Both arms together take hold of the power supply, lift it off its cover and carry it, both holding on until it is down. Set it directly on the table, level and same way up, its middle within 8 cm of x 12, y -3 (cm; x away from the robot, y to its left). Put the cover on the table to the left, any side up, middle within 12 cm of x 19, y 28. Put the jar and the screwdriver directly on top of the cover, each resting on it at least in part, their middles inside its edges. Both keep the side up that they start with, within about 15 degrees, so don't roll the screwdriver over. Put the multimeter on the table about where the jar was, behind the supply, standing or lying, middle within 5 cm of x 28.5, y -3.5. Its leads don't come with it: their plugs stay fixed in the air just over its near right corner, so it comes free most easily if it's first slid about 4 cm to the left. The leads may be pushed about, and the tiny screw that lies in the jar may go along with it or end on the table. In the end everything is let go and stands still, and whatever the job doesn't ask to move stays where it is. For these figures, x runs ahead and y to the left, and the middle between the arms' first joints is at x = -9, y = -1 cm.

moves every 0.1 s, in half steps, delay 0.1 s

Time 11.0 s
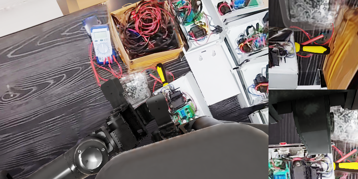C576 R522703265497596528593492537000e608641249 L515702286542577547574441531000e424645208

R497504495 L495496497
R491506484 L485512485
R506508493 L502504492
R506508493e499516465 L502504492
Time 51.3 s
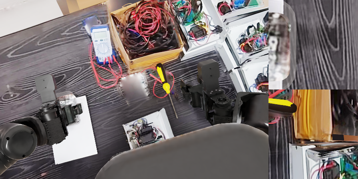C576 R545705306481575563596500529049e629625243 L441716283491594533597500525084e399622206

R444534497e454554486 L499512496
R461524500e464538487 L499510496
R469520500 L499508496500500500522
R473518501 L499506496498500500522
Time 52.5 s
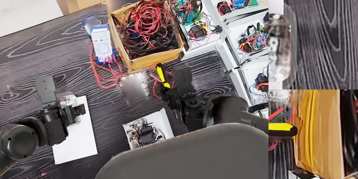C576 R530714306481575564596499529049e614639241 L441717282491594533597500525104e399623206

R490506500
R494504499
hold
hold
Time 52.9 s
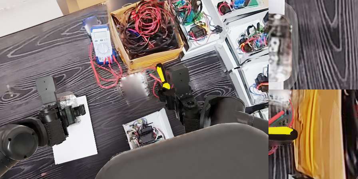C576 R528715306481575563596499529049e613641241 L441718282491594533597500525104e399622206

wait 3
R495512513500498500500 L500482500
R493522525 L500462502
R489532534 L496440509
R487538536 L492426517
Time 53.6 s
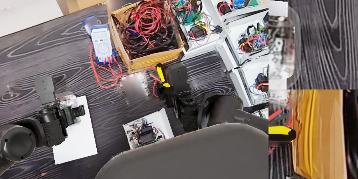C576 R527719309481575563595499530049e610642242 L441713281492594532597500525104e398621205

R490530529 L492442517
R493524525 L479458532510510502494
R491526525 L466464546514520501494
R492522521 L462466547514516503495
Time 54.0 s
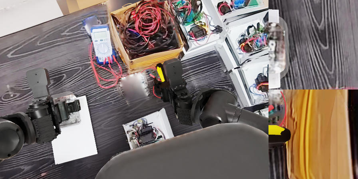C576 R525725315481575563595499530049e605644244 L439703285494593536598499519102e395616205

R495514515 L457470550514516503491
R495512513 L458472555516520501492
R495512513 L447468561518518502494
R496506507 L466480538510510502500
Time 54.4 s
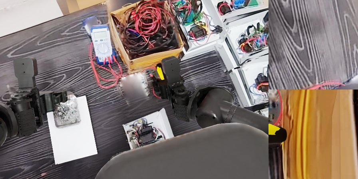C576 R525729318481575563595499530049e602645246 L432698295500589546600498505093e393611205

R497502504500498500460 L466480536510510502493
R498500500500498500460 L464474548514518501493
R500500500500498500470 L450470555516518503495
R500500500500500500486 L452470556514516503494e499498504
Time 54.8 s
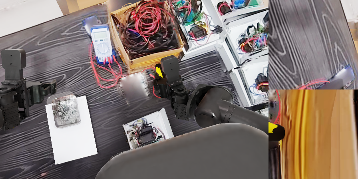C576 R524729319481575563595499530023e601646246 L426694302504585552600498495087e392608206

R500500500500500500486 L454472554514516501495e501500504
R500500500500500500486 L467480540510510500495
L477488522506506501500
R500484498 L491490514
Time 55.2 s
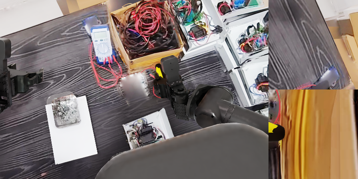C576 R524729319481575563595499530023e602645246 L418689312510580559598500483081e391607206

R501466496 L494496507
R501458496 L497498504
R500462498 L497498504
R501468496 L497498504
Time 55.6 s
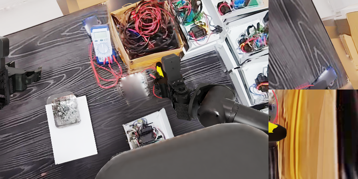C576 R524723318481575563595499531023e604644246 L417689312511579560598500482081e391607207

R500472498e510498490 L497498504
R500478498e506500489
R500486500
R500486500
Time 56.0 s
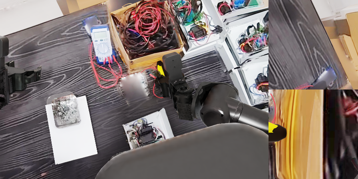C576 R524719317481575563595499531023e606643245 L417689313511579560598501482081e391607207

R502486500
R502484500
R500486500
R500490500
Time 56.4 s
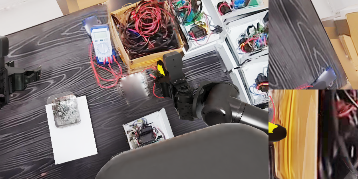C576 R524716317481575563595499531023e607643245 L417689313511579560598501482081e391607207

R500494500
hold
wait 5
R492490490500494500490
R481482482500490500490
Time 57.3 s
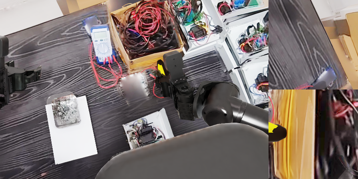C576 R524715316480575563595499531023e608642245 L417689313511579560598501482081e391607207

R464472466500482502490
R453466458500478502490
R459470463500480502490
R457474461502480500490
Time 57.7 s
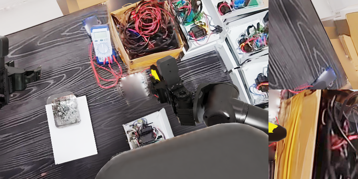C576 R518710310473575560591499542023e609641246 L417689313511579560598501482081e391607207

R452478454502476500490
R445478448500474502490
R466484468500484502490
R464490468500484500490
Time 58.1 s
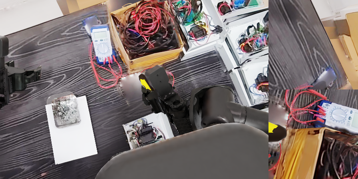C576 R510706301465575556584499554023e609641248 L417689313511579560598501482081e391607207

R452494456500478500490
R440492445500474502490e478514498
R460494465500484502490e483512492
R461498463500484502490
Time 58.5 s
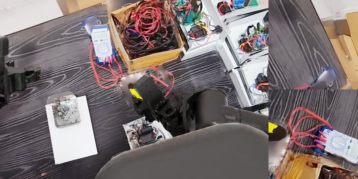C576 R501705293457575550575499566023e606642248 L417689313511579560598501482081e391607207

R454500456500480500490
R443498441500476502490
R461496463500484502490
R462498464500484502490
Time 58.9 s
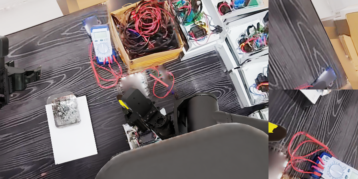C576 R494705285451575544567499575023e602644249 L417689313511579560598501482081e391607207

R452498456500480502490
R444500444500476500490
R462500466500484500490
R462498466500484500490
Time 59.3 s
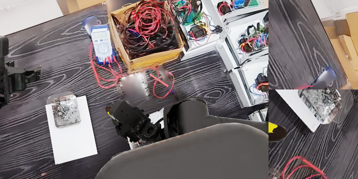C576 R484704275445575537555500583023e597646250 L417689313511579560598501482081e391607207

R454502456500478500490
R442498443500474502490
R464500466500484500490e472510498
R461502470500482500490e469508502
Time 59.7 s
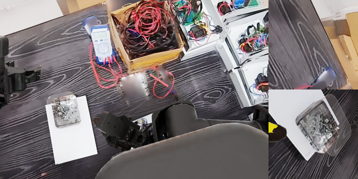C576 R477704268441575529544500590023e592647252 L417689313511579560598501482081e391607207

R448504463500476500490
R443502458500474500490
R440502465500478500490
R435506470500478500490
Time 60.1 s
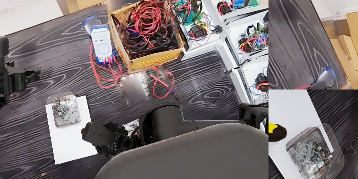C576 R466705259437575519529500596023e583648254 L417689313511579560598501482081e391607207

R428506471500478502490
R429508479502476500490
R429510486502476500490
R436508495502480500490
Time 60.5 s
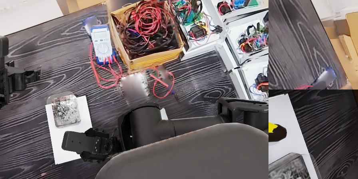C576 R453707254434575508513501599023e571647258 L417689313511579560598501482081e391607207

R462506498502488500490
R470508498502490500490
R470512496500490500490
R468510498500490500490
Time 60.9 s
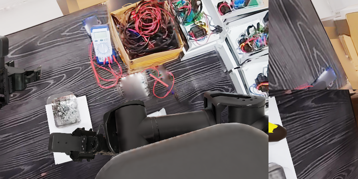C576 R445709253434575502503501600023e562645261 L417689313511579560598501482081e391607207

R476508499500492500490
R486512499
R494514499
R498514498
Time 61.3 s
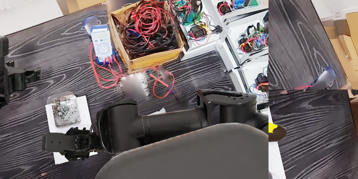C576 R441711253434575499499501600023e558644262 L417689313511579560598501482081e391607207

R496514497
R496508497
R499510496
R499510496
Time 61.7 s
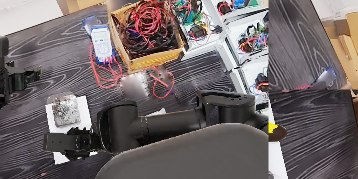C576 R441713253434575499499501600023e557644261 L417689313511579560598501482081e391607207

R499510496
R496504497500498500519
R496500497500498500519
R498500498500500500515
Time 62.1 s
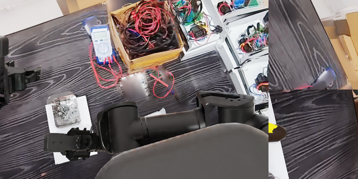C576 R441714253434575499499501600025e557645261 L417689313511579560598501482081e391607207

hold
hold
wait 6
R504482501
R508464500
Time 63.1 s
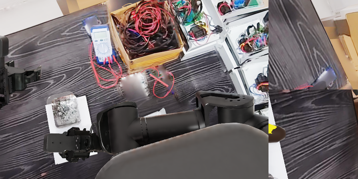C576 R440714253434575499499501600040e557645261 L417689313511579560598501482081e391607207

R517442506
R526434511
R520450512
R535470519502508502500
